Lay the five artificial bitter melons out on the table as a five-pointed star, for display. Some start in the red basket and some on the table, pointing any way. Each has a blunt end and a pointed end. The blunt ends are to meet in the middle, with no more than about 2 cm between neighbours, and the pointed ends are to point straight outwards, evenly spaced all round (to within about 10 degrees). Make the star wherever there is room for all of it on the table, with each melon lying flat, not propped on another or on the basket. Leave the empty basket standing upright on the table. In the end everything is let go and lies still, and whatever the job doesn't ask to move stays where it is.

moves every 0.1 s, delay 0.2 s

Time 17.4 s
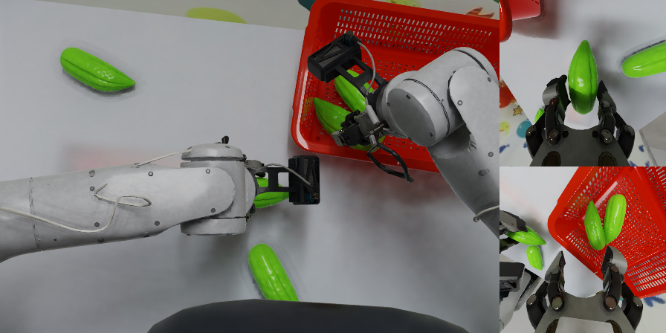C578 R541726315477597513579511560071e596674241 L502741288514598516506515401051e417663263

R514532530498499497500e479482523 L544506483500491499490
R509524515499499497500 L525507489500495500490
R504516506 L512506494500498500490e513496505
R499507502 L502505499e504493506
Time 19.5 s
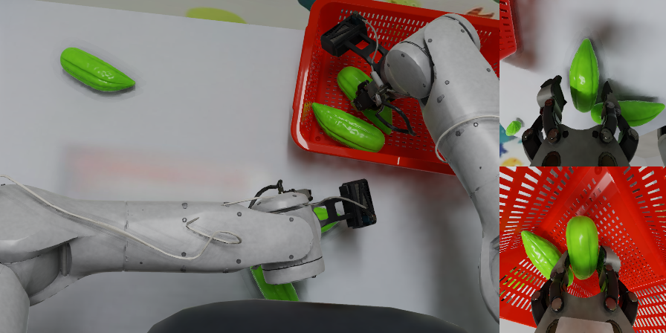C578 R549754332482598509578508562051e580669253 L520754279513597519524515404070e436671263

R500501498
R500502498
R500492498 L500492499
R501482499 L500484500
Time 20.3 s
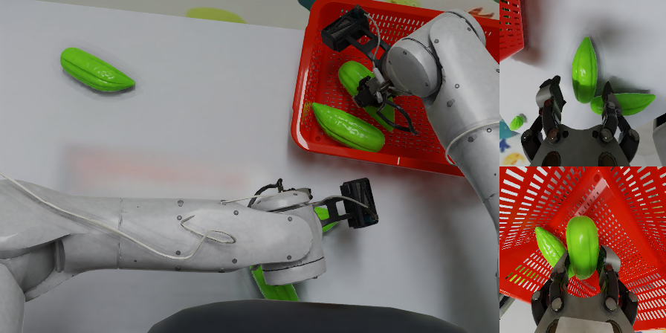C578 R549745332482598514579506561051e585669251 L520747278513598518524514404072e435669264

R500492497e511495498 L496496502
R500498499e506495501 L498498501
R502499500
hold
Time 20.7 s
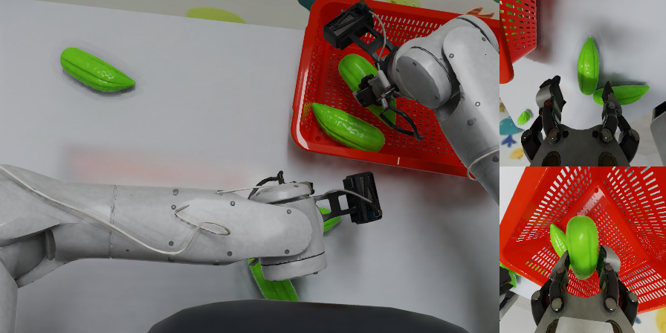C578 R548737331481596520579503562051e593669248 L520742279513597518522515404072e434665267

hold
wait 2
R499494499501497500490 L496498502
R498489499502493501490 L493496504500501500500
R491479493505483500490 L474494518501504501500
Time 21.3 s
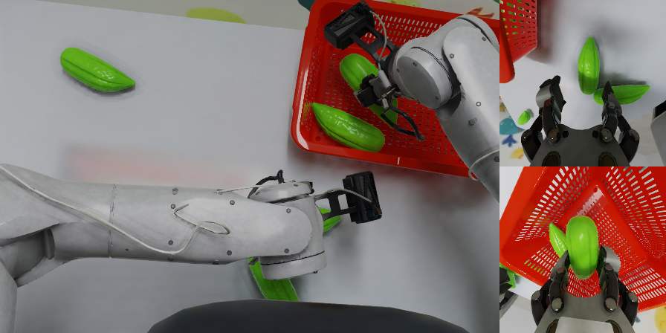C578 R548737330481596520578502562051e594668248 L519742279513598518522515404072e433664267

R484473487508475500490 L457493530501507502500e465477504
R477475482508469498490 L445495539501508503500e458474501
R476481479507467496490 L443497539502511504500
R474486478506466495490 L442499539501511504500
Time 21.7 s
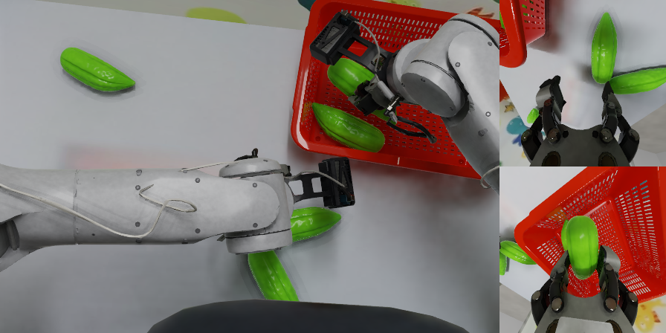C578 R543729328476595521562498578051e598667246 L510740286513598517515515402072e425660268

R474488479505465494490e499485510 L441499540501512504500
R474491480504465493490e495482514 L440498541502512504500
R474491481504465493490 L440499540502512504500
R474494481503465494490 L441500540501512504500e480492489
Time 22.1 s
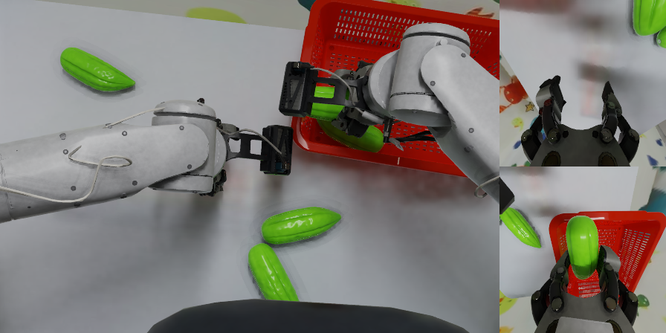C578 R533724319473595516517489598051e599663248 L488739301512598515495516401072e410651267

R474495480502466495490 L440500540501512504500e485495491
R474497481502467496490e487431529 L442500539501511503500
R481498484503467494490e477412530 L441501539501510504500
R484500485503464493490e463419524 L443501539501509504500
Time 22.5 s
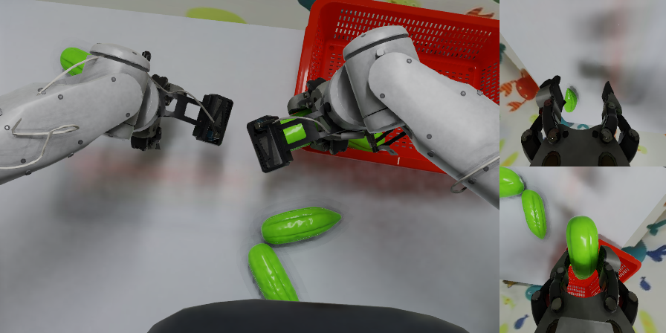C578 R520721309474596504461486591051e594652255 L463739320510598514471517406072e402646264

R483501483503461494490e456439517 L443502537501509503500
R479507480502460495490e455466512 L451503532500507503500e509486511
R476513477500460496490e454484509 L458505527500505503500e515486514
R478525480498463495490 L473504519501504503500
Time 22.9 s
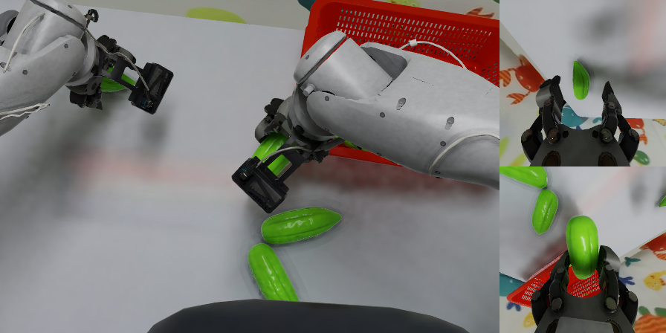C578 R510722303478597495423485562051e583629264 L442739335509599514457516411072e401643264

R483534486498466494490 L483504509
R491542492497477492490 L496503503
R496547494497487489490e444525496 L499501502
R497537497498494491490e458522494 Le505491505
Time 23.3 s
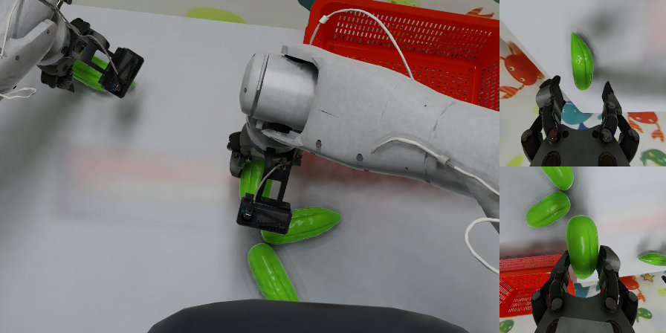C578 R503732296489598484402492517051e564627267 L432741342507599514453516413072e405639268

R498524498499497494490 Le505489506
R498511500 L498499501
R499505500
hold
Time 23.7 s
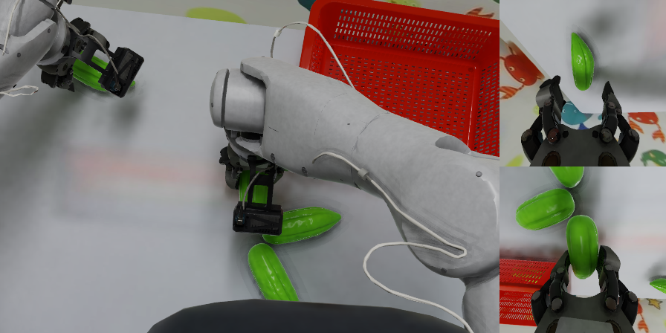C578 R502744295501598480400503509050e550634266 L432741342507599514453516413072e406637269

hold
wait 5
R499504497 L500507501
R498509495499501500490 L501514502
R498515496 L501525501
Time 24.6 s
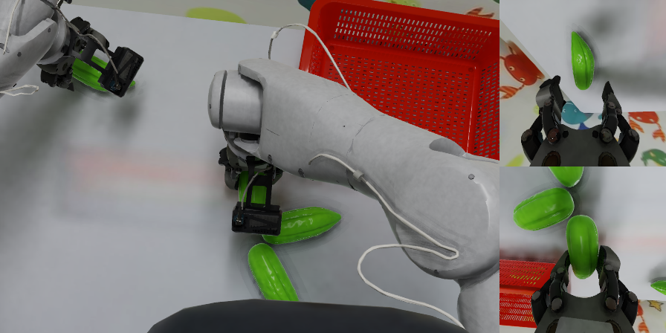C578 R502745295501598480400503509050e549636266 L432741342507599514453516413072e407638269

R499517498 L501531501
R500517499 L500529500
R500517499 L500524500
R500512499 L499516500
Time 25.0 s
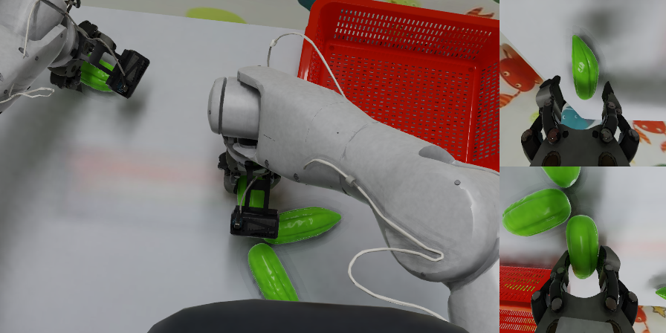C578 R501751294501598479400503509050e547640265 L434750344508599515453516413072e413643271

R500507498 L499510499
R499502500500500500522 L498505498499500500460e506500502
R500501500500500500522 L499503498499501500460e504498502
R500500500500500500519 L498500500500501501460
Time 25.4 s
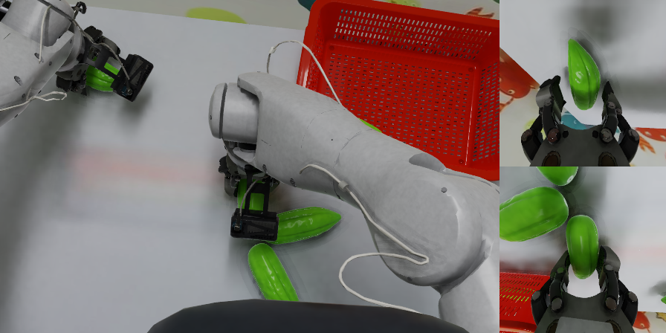C578 R501755294501598479401503510051e546644264 L434755344508599514453516413065e417647271

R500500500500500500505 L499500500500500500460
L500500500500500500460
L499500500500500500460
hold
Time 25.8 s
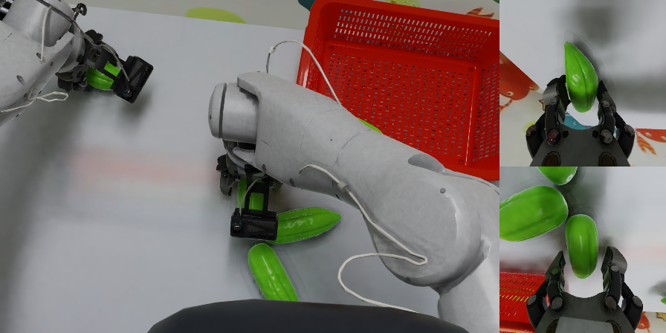C578 R501755294501598479400503510071e546644264 L434755344508599513452515414051e418647272

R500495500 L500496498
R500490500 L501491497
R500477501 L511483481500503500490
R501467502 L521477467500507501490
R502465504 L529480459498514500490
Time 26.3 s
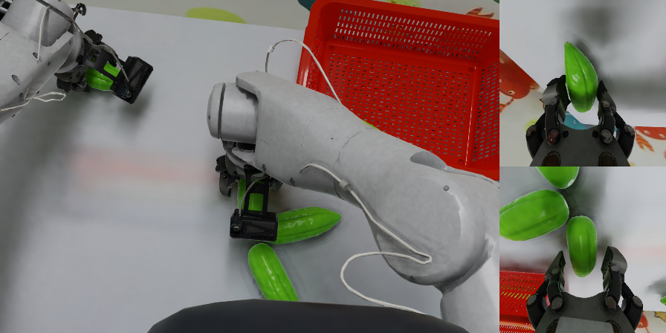C578 R501754293501598479400503509071e546643265 L434754343507599513452515414051e416645272

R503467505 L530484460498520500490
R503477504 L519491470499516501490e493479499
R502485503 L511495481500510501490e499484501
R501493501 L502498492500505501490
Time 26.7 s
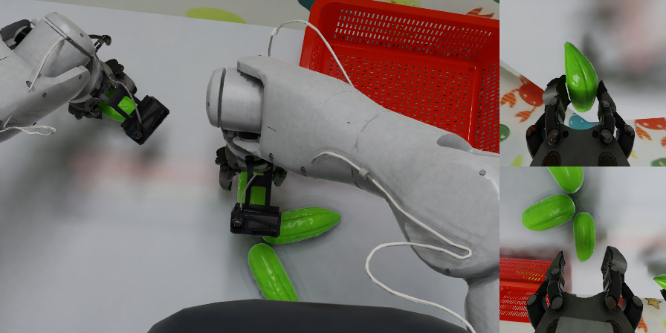C578 R501740294501598479400503509071e550632266 L444746327508599511435514425051e405635268

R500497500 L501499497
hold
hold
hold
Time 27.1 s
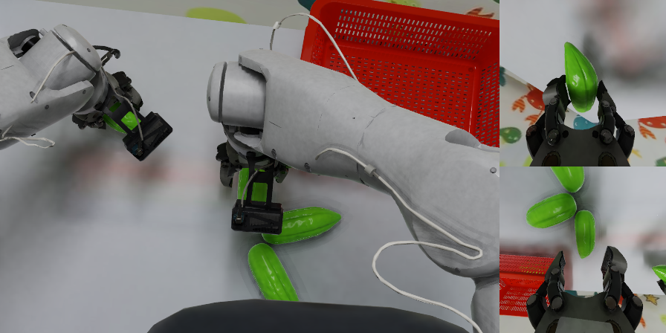C578 R502738294501598479400503509071e551629267 L446745324509599510430513430051e405631269

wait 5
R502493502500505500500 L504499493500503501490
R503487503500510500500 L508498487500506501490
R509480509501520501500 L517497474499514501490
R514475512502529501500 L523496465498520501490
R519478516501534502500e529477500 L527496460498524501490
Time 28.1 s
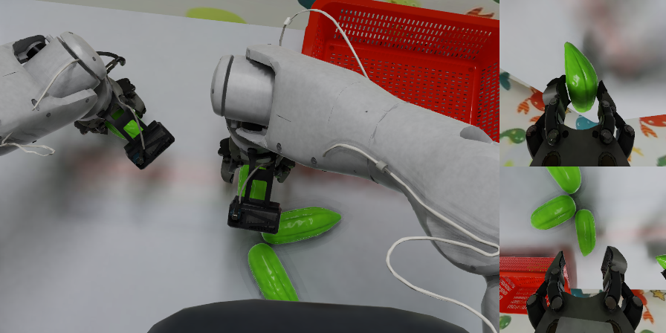C578 R503734295499598479402503521071e555627267 L448745320508599509425512435051e404630268

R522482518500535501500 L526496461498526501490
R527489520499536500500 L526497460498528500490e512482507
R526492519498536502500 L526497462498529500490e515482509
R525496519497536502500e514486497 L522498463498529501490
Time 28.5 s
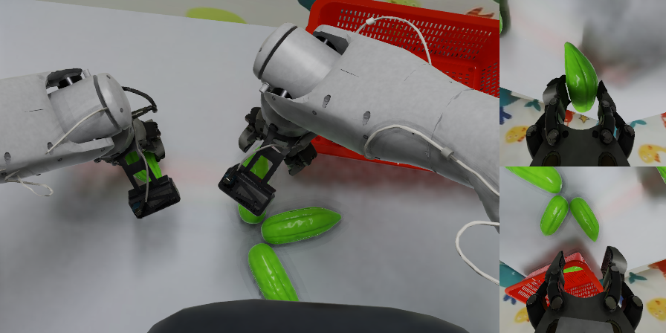C578 R510726301488598483424501565071e566621267 L457743304509600504407510464051e405625269

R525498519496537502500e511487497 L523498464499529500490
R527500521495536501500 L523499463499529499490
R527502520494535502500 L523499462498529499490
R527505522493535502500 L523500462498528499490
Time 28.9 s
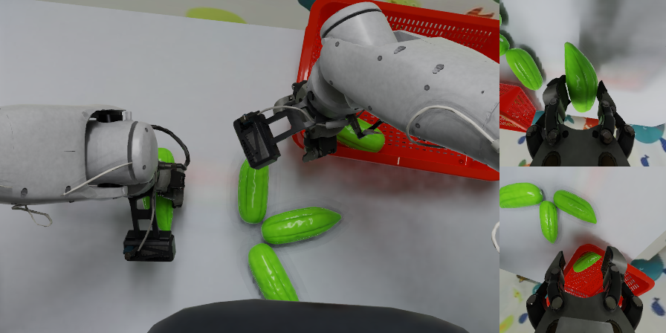C578 R519725307475596487469504595071e573617265 L466742289510600499401510506051e411620272

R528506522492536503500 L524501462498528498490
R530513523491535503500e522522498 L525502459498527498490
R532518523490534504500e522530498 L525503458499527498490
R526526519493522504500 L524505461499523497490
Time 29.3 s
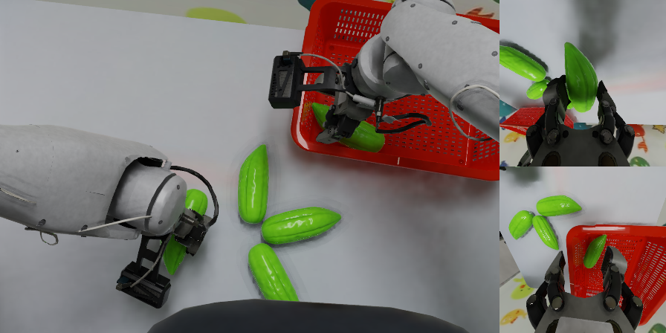C578 R529726315465593492519515597071e579620264 L476742273510599492411513544051e420617275

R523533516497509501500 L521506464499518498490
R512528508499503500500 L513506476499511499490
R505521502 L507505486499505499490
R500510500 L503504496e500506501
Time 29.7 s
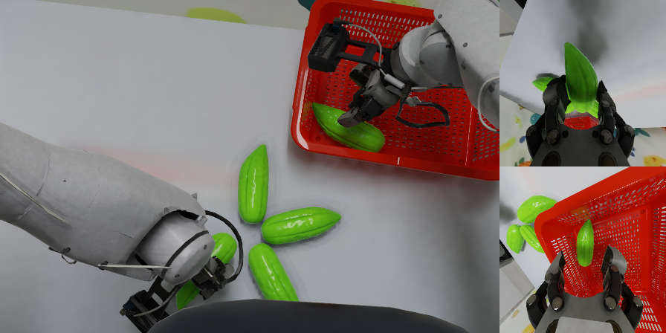C578 R539735322460591495543524587071e583631264 L484744259510599489428515568051e430618278

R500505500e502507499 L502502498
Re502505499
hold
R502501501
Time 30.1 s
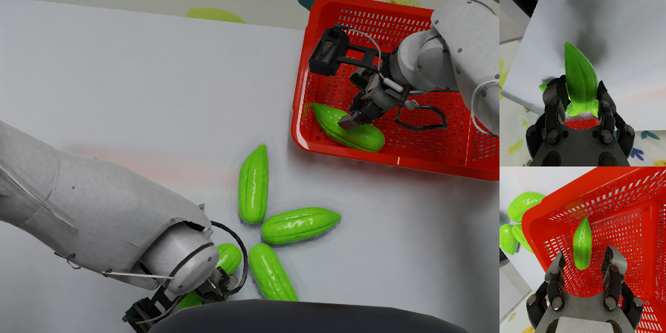C578 R539739322460591494542524587071e582635264 L485745256510599488431516570051e431620278

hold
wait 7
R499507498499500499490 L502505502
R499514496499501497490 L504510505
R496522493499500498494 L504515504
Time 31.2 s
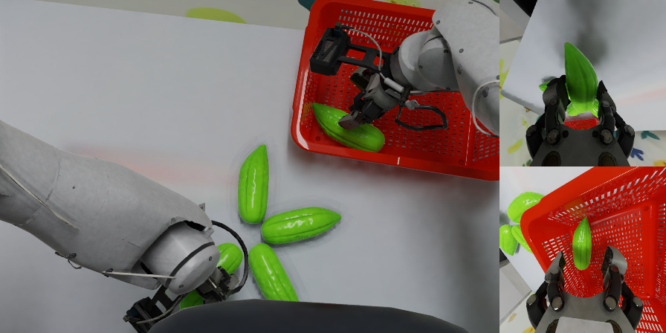C578 R540739323460592495543524587070e582636264 L485745257511599488430516570051e431621278

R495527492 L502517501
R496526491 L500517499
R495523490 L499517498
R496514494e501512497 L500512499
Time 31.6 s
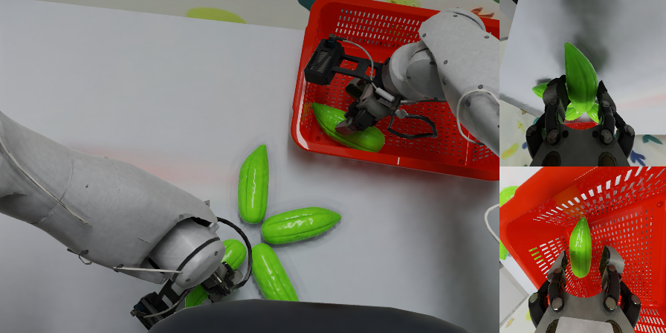C578 R539748321462592494544524587062e580641264 L486751258511599488430516570051e433625278

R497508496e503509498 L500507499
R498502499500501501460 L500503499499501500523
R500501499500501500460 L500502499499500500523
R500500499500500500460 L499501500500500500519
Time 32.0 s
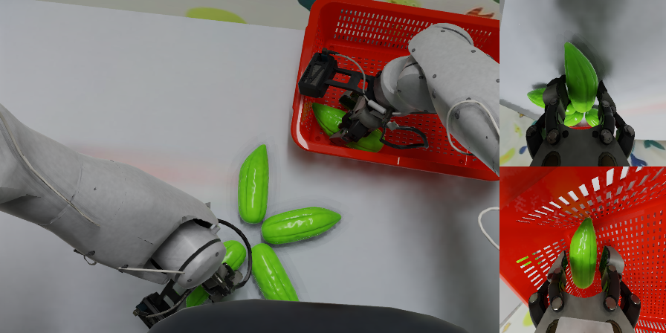C578 R538753319462592494544524587056e580645264 L486755258511599488430516570051e434628279

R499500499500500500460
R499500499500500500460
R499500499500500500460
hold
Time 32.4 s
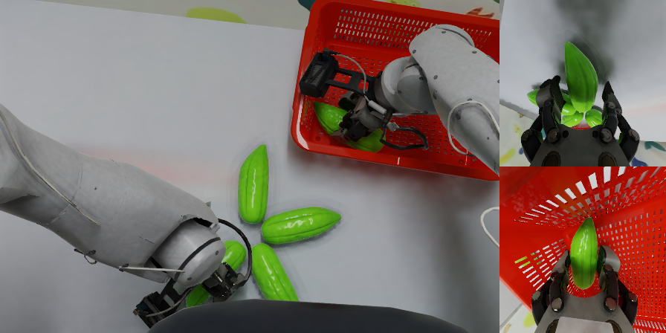C578 R538753319462592494545524586050e580645264 L486755258511599487430517570072e435628279

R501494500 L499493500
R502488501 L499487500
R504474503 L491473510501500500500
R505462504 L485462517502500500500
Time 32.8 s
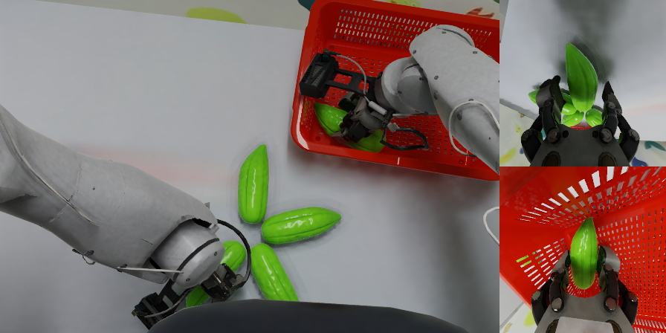C578 R538752319462592494545524586050e581644263 L486754258511599487430517570072e433626278

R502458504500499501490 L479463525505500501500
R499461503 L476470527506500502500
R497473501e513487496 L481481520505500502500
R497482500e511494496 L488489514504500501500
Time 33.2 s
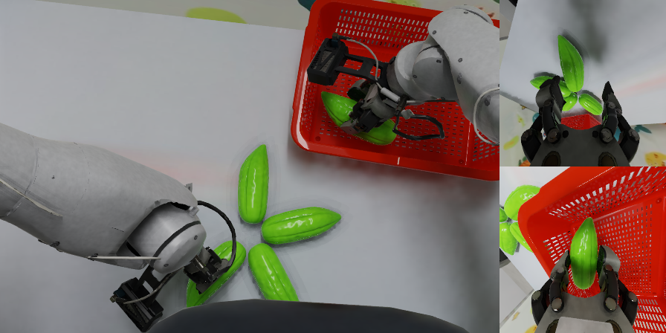C578 R540739319462592493544524586050e586635263 L479741265510599491430513571072e427615277

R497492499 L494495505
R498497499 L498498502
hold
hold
